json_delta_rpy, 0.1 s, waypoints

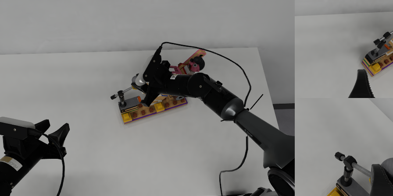R 358 6 230, 43 71 -56, 87 -48 6, 26. L 205 213 291, 78 -36 -52, -32 -93 17, 50. Camera 5 1 853, 43 -3 -90, -6 -100 1

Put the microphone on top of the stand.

{"right": {"rotation": {"roll": 0.3, "pitch": -0.5, "yaw": 0.5}, "grip": 0.45}, "left": {"position": {"x": 1.4, "y": 0.3, "z": 1.3}, "rotation": {"roll": 0.3, "pitch": -0.1, "yaw": 0.2}, "grip": 0.51}}
